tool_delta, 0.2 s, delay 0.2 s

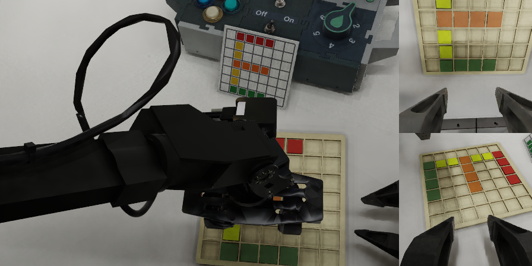R 131 658 180, -78 56 29, 36 0 93, 40. L -16 603 165, 0 100 0, 99 0 -13, 53. Camera 729, -13 89 43, 99 14 0

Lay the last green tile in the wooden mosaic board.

R502496498501500500501 L500500500500500500501
